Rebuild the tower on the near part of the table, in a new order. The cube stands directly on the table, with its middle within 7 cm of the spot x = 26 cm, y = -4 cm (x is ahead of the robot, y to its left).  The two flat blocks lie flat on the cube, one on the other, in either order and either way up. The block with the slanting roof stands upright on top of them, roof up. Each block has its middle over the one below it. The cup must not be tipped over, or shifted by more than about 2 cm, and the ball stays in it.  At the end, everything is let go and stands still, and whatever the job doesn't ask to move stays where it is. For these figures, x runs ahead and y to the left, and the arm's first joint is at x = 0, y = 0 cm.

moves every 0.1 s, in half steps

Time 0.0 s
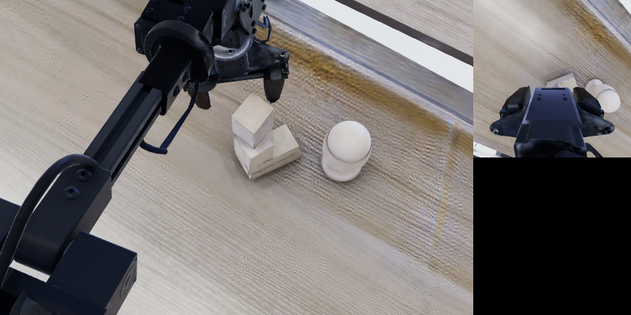C567 R501664334509600498401508492056

R502482500
R508466496
R510468493500524502500
R513476489504548504500
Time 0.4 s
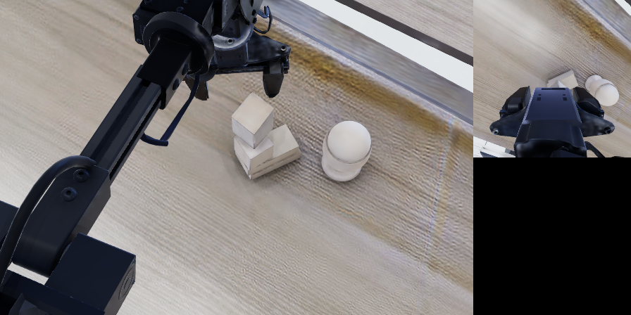C567 R501660334507600498400507503056

R515488485504556504500
R519494483504558504500
R519500479502558506500
R519502477502560506500
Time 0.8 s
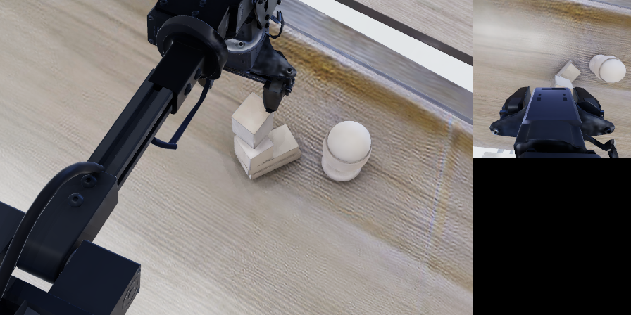C567 R503659333502600499410502544056

R519504477502556506500
R517502479502552506500
R515502483500532504500
R511500487500510500500
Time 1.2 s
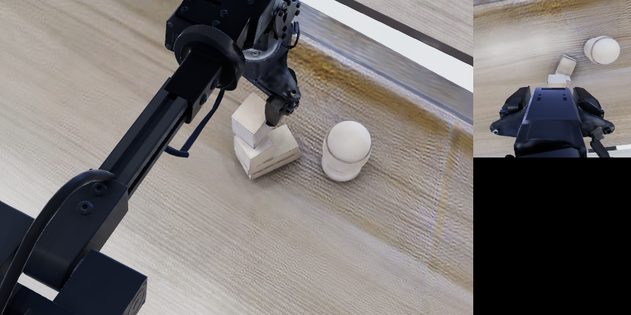C567 R505659331498600501426498567056

R507500490
R507500490
R507502490
R506500492
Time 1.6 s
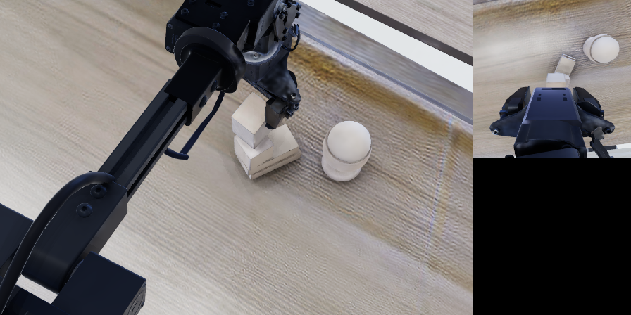C567 R505659330498600501426498567056

R506500492
R504500494
R502502496
hold
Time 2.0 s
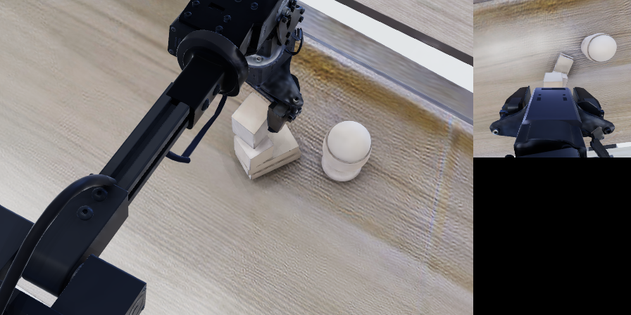C567 R505659330498600501427498568056

hold
R496520500
R492542500
R490554501
R492556502
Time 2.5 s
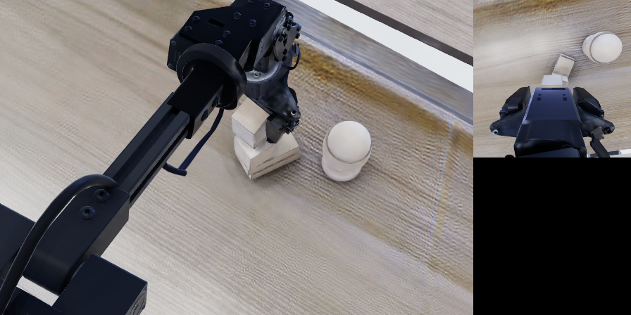C567 R505664329499600502427498568056

R494552502
R496544500
R496524502498498502460
R496508502498498502460
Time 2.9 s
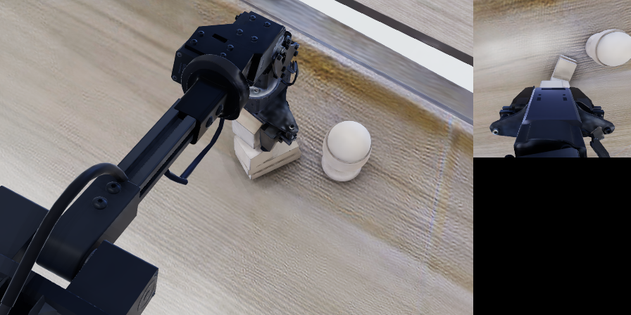C567 R505671329498600501427498568037

R496502504498500502472
R496504502498500500485
R496506504500500500485
R498506502498500502485
R498504502
R498504502
R496504502
R498506502
R498504502
R498504500
R492486496
R487470489
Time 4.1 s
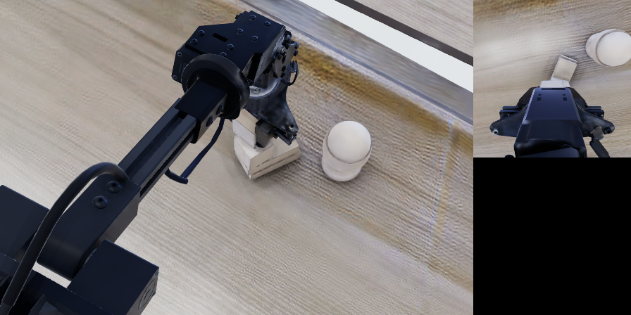C567 R505671329498600501427498569030

R457474474502494498490
R432478460504488496490
R417504449504482498490
R415526449506480498490
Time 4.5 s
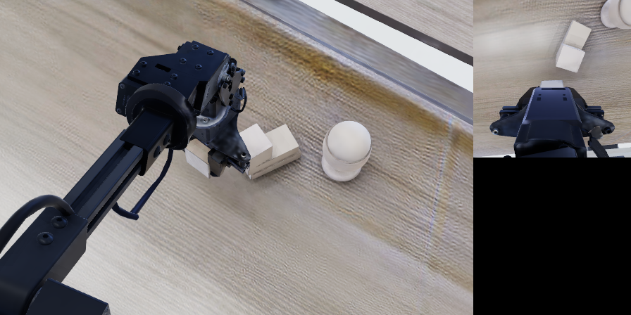C567 R492672319497600498422499563030

R432546460504484498490
R453556473504490498490
R477548489
R488540493
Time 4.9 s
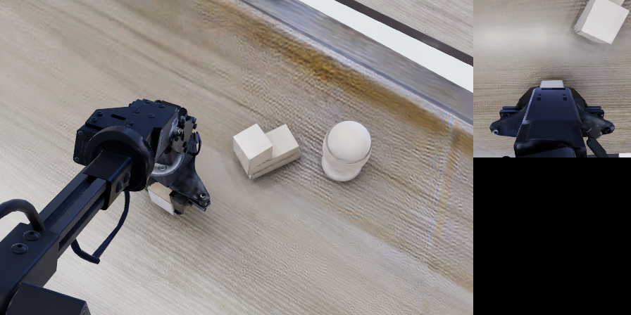C567 R484682315498600499419499558030

R496526500
R496518498
R498510500
R498504500
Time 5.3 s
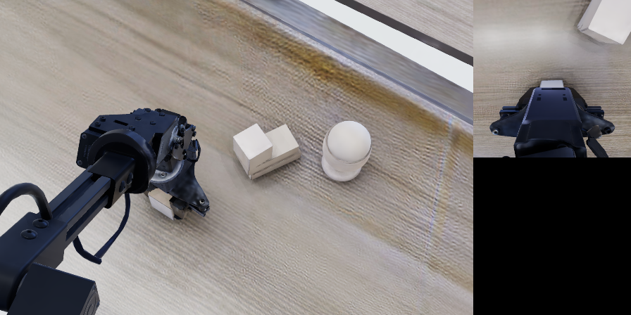C567 R484686315498600499419499558030

hold
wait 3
R500500500502500500526
R500498500502500500526
R500480500500500500519
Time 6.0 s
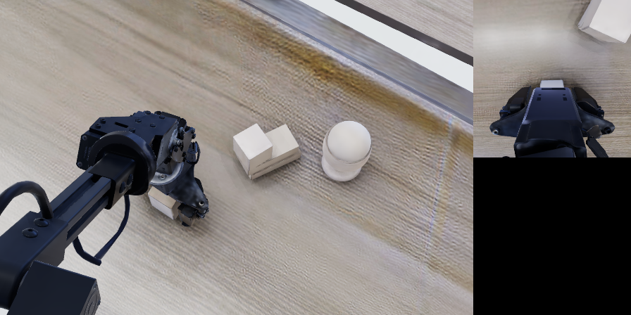C567 R484686315498600499419499559053

R504458504
R527436518502512500500
R549420527504524498500
R578424543508538496500
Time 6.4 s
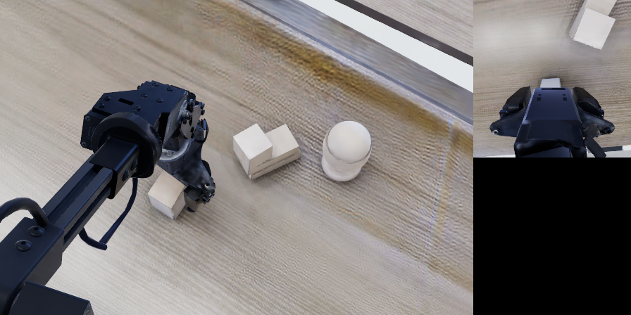C567 R485679316497600497422499563055

R598438546506546496500
R598460542502542498500
R586484531500534500500
R555506515500520500500
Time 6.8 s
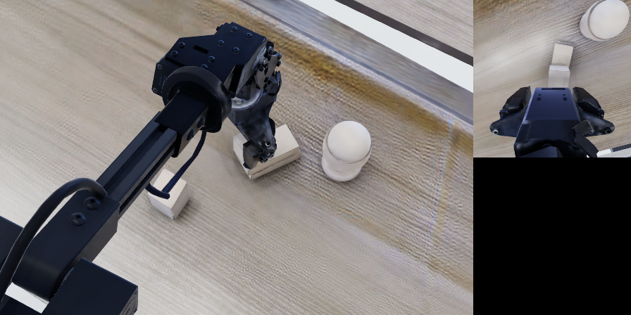C567 R502670326497600501442498582055

R534516504500510498500
R516510499
R510498499
R510492501
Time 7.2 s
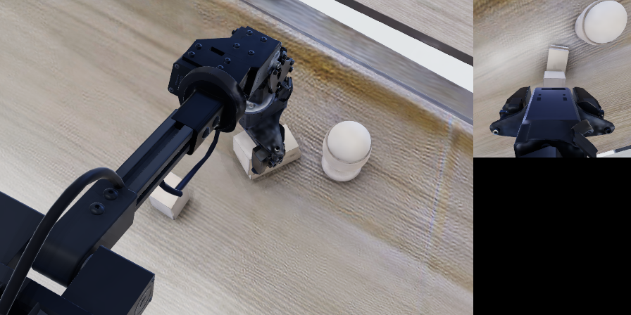C567 R504673325496600499444499583055

R510492499
R510492501
R508494502
R504496498
hold
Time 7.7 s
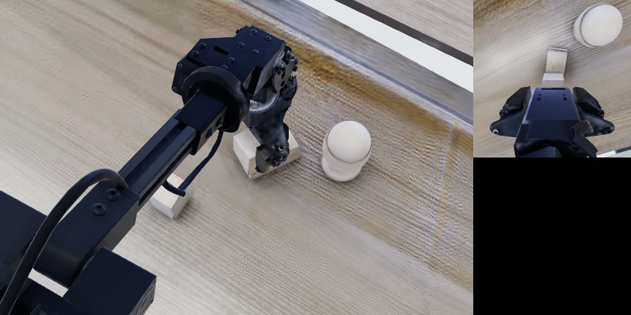C567 R505672325497600499445499583055

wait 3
R500514500
R502526500
R502532500
R502538498
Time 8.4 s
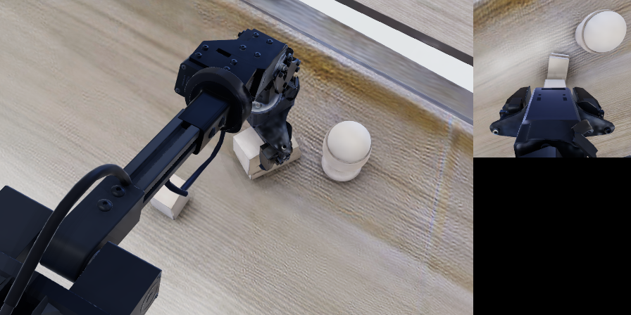C567 R506675327498600502445497584055

R500534496
R498530496
R498516498498498502460
R498504498498498502460
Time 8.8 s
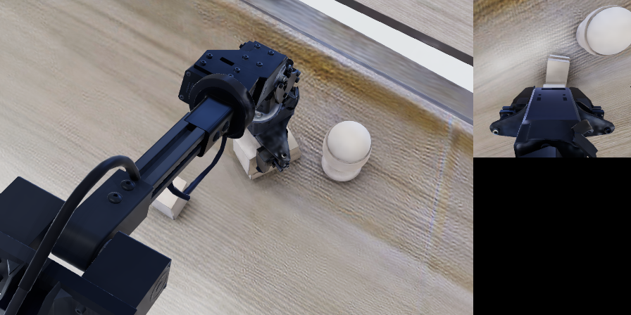C567 R506679327498600501445498584042

R498500498498498502473
R500500500500498500485
R500502500500500500485
R500502500500500500485
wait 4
R499486484500492502490
R502468470500486502490
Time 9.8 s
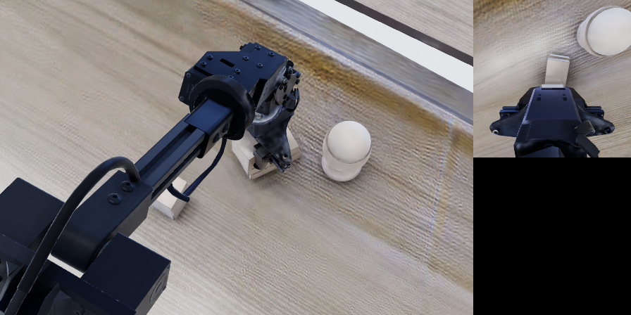C567 R506678325498600501442498581030

R506472438500462500490
R509476414502442498490
R509508410502446498490
R513530421504454498490
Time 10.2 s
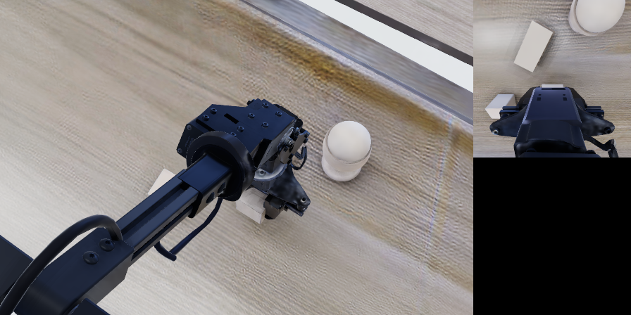C567 R507678310498600499415499552030

R507542448502476500490
R505542476
R502532494
R496526494
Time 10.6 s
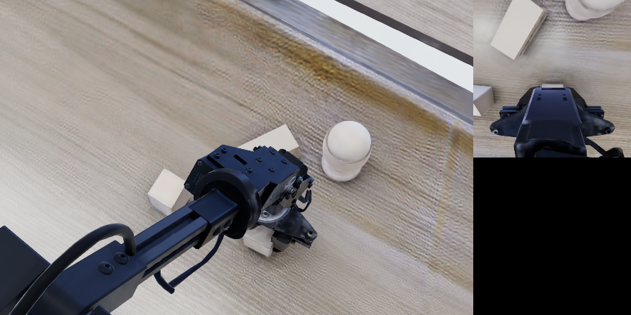C567 R508684305499600500412499547030

R498516498
R498510500
R496506500
hold
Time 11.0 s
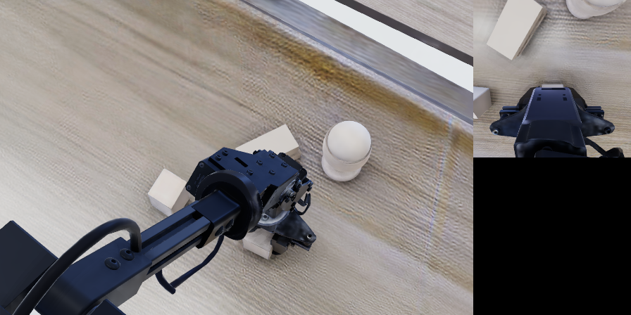C567 R508686305499600499412499547030

hold
hold
R498502502500500500526
R498502500500500502526
R500478504500500500520
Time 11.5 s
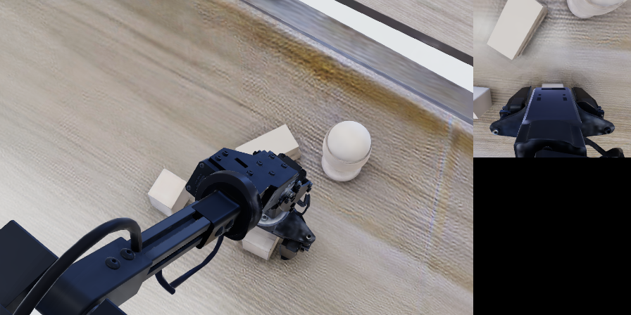C567 R508686305499600500412499547051

R500458506
R502440528502518498500
R503430548502536498500
R506448572502550496500
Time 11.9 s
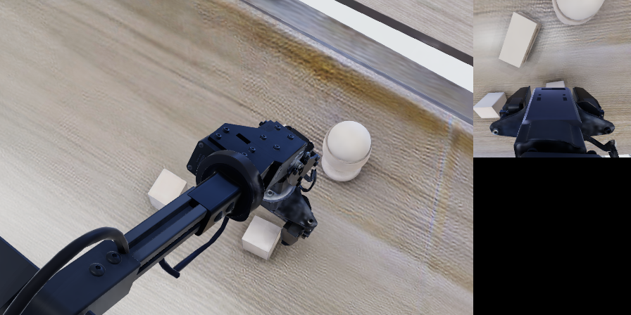C567 R509677310497600500424498565055

R499474584502558498500
R495500584500556498500
R494518578498554500500
R493526552498528502500
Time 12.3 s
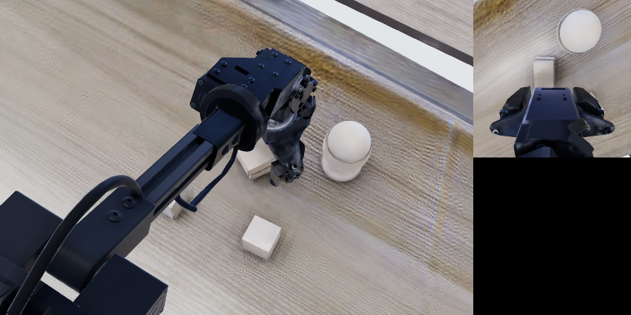C567 R509675323498600503455497589055

R495530526
R495518512
R498506506
R498496506
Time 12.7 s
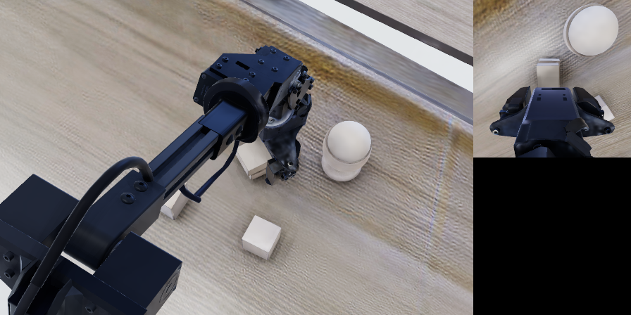C567 R508679325496600500456498590055

R498494506
R500496506
R498496506
R498496506
hold
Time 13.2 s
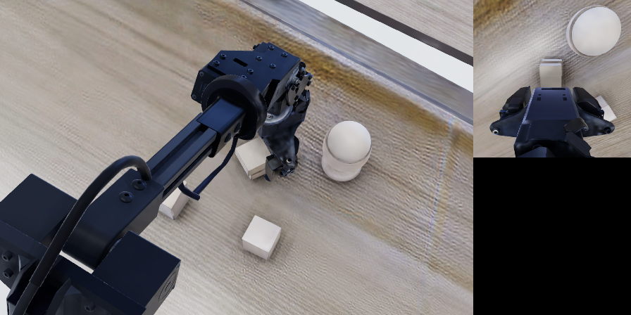C567 R508679326497600501456498590055

hold
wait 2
R498516500
R496532498
R496540498
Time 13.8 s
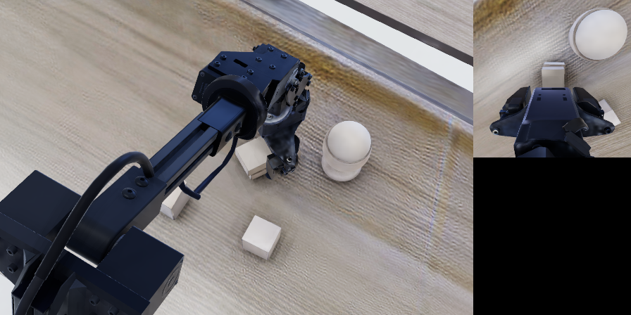C567 R509681327498600502456497590055

R496542496
R494536496
R496532494
R496516496498500500460
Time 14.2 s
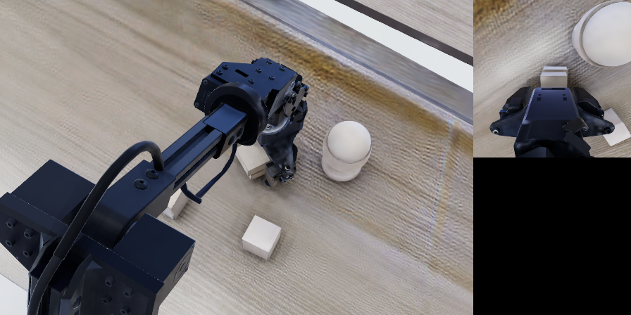C567 R508687327498600502456497590048

R496504496498500500460
R498498498498500500473
R496500496498500500485
R500500496500500500485
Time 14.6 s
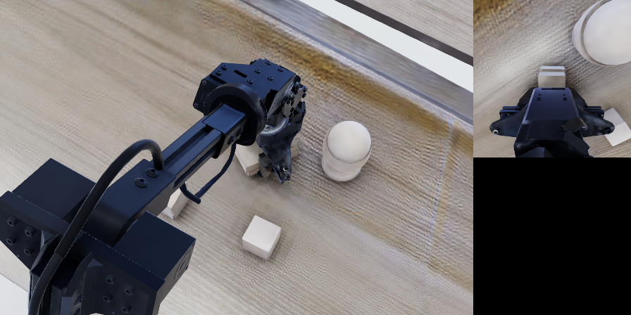C567 R508687327498600502457498590030

R498500496500498500485
R500500498
R500502496
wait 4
R498482494
R499464490
R502446472500480500490
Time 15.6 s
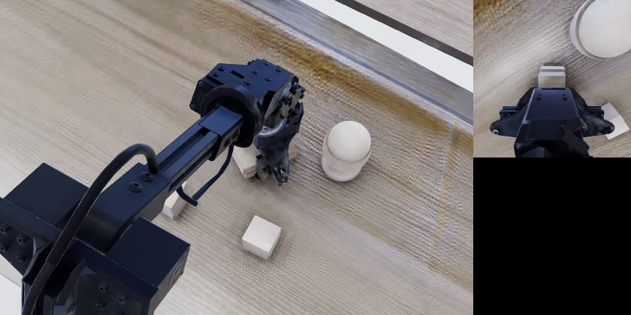C567 R507684326497600501453498588030

R504434458502462498490
R505444440504452498490
R510458424504446498490
R511474418504446498490
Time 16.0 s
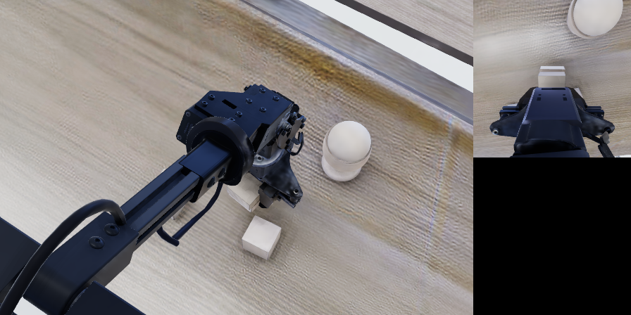C567 R506677313496600499422498563030

R511484420504448498490
R509500444504472498490
R512512469504496496490
R509516488
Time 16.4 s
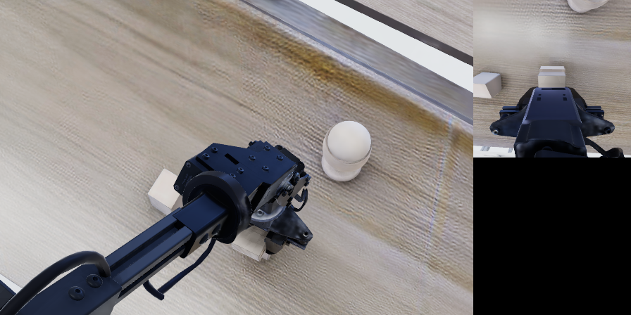C567 R506678303497600498412498548030

R506514496
R508508500
R506506500
R506504500
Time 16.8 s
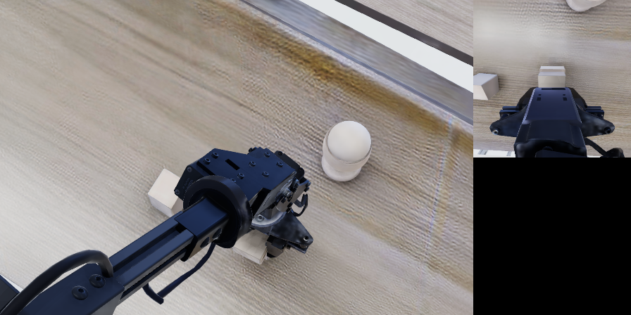C567 R506679303498600499412498548030

R506502500
R504502500
R506500500
R506500502
R504500502
hold
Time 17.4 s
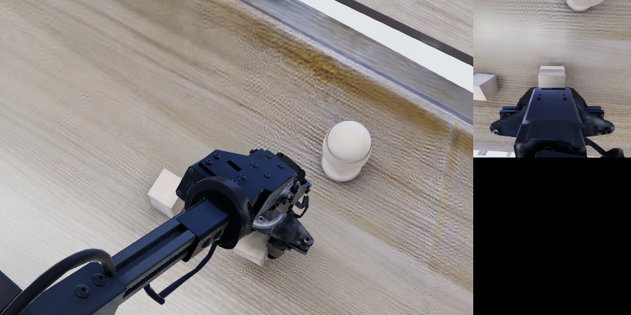C567 R507680303498600499412498548030

hold
hold
R502500500500498500526
R500498500502500500526
R500480500500500500520
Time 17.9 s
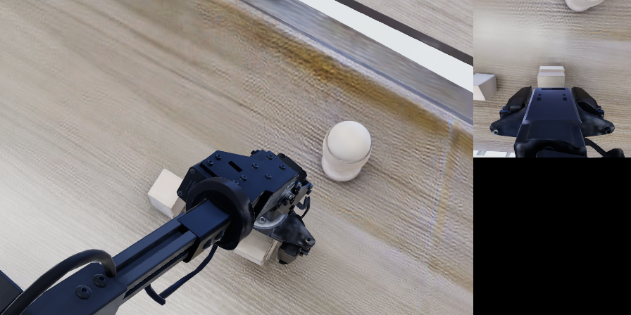C567 R507680303498600499412498547053

R500462500
R494438504
R491414510
R460428528504506496500
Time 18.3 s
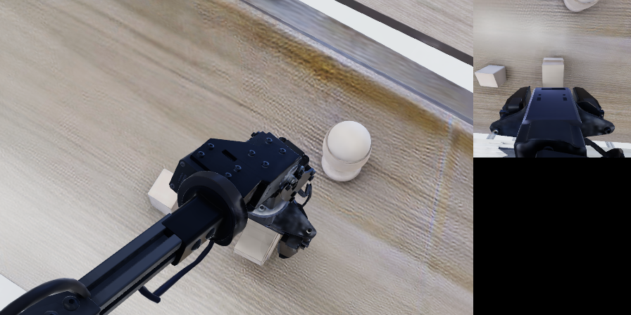C567 R506669303497600499413498550055

R431450544504512496500
R409494551500506500500
R405524553502504498500
R420542539500502500500
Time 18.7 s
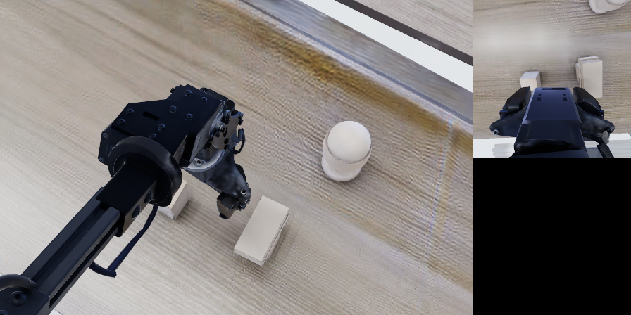C567 R492667312498600502419498559055

R434548528498500502500
R459542514
R476534505
R486518499
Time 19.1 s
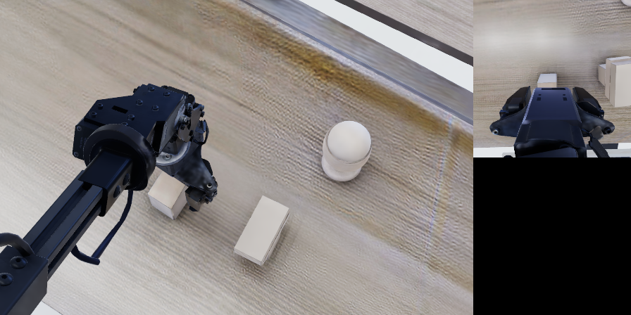C567 R486674315498600501419498559055

R490510497
R494502500
R496502498
R494504498
R494502500
R496502500
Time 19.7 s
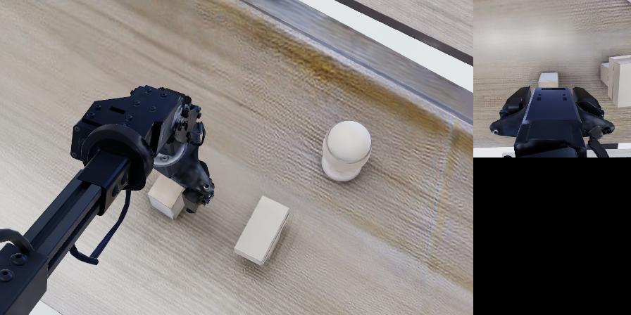C567 R485675315498600500419498558055

R496502500
hold
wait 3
R498516502
R496534502
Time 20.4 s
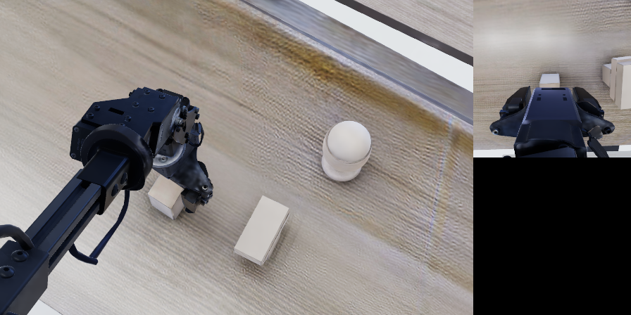C567 R485677315498600501419498558055

R494542500
R494542498
R496536500
R498530498
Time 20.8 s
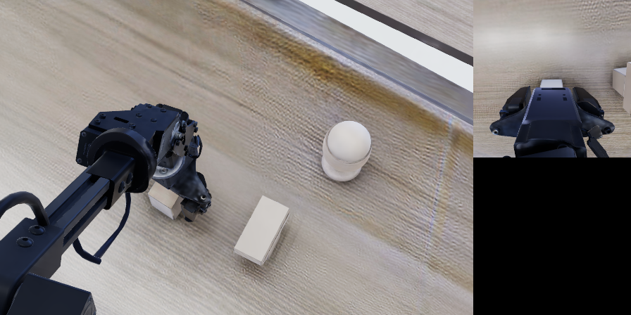C567 R484683315498600500419498558055

R500514500500500500460
R498500498498500500460
R500496502500500500473
R502496500500500500485
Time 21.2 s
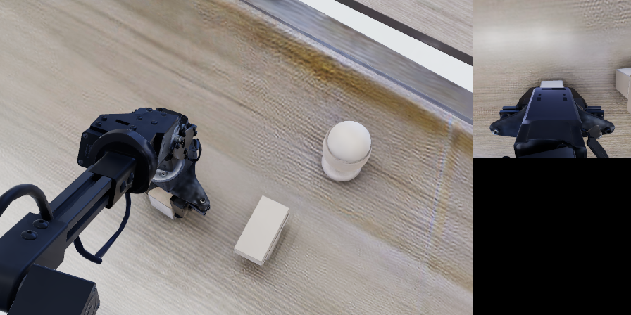C567 R484685315498600500419498559030

R500498502500500500485
R500498502502498500485
R502496502
R502496502
hold
R506480498
R510462497
R533440488502496498490
R551428479502492498490
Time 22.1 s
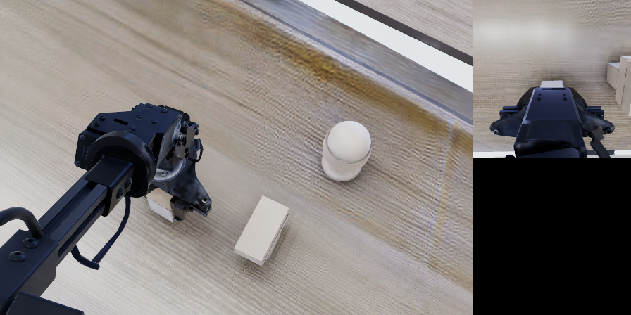C567 R485679312497600497416499555030

R578426468504492498490
R594428463506490498490
R596448459504494498490
R592464459502498496490
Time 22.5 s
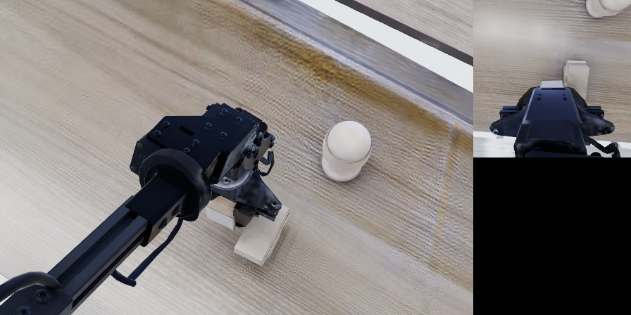C567 R501668306497600499411498546030

R564496470
R539518480
R517524489
R508522494
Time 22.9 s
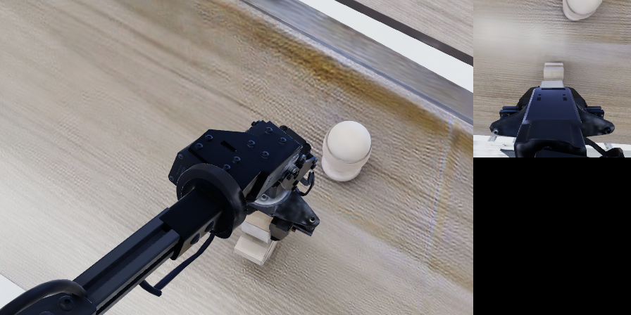C567 R507669304498600500412498548030

R506514496
R504512496
R504506494
R504504496
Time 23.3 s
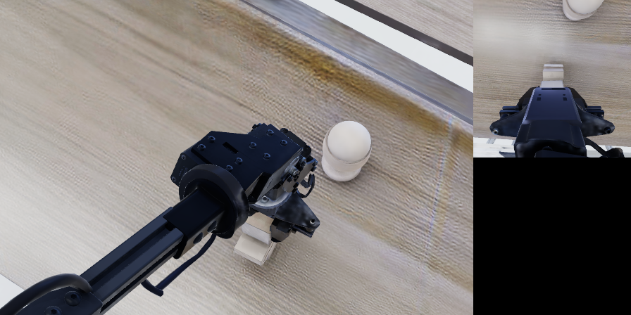C567 R507670304498600500412498548030

R504504496
R504502496
R502504496
R502502496
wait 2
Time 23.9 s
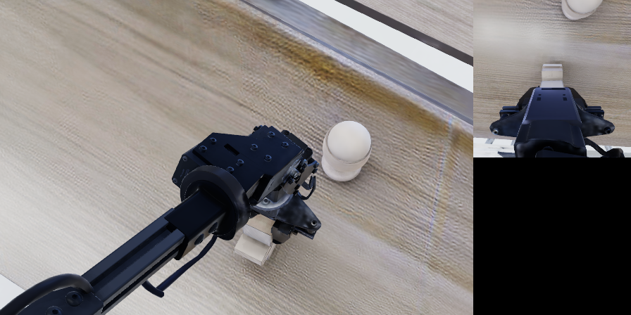C567 R508670304498600500412498547030

hold
hold
R500500500500500500526
R500498500500500500526
R500490500500500500519
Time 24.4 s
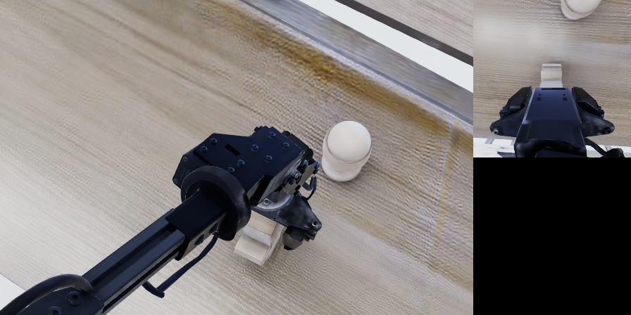C567 R508670304498600500412499547053

R500480500
R502458502
R500440502
R504428504
